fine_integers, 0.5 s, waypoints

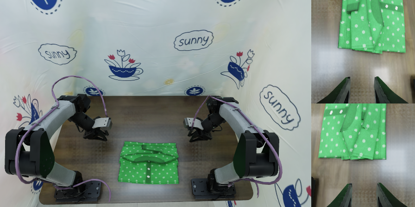R 199 -213 141, -22 57 -79, 97 4 -24, 27. L 210 197 137, -23 -57 -79, -97 5 25, 27. Camera -97 -17 880, 55 -3 -83, -2 -100 3
19927,-21269,14083,-18071,-17502,-3365,2668,21040,19715,13740,18022,-17400,3203,2663

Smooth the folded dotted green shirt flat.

16334,-16699,12435,-16847,-20450,-2714,2759,17466,14933,11752,16455,-20768,2591,2757
